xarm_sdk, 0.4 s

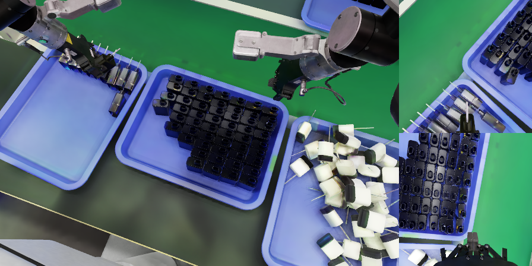R 513 -162 207, 18 32 -93, 96 15 24, 0. L 466 250 147, 27 -24 -93, -76 -65 -5, 23. Camera 156 -113 763, 33 11 -94, 32 -95 0
right.set_servo_cartesian([512.9, -162.3, 207.2, 165.8, -16.5, 102.7])
right.set_gripper_position(0)
left.set_servo_cartesian([466.1, 250.2, 147.4, -177.0, -20.7, -50.3])
left.set_gripper_position(274)

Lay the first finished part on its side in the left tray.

left.set_servo_cartesian([440.8, 286.2, 120.9, -178.7, -16.6, -38.9])
left.set_gripper_position(0)
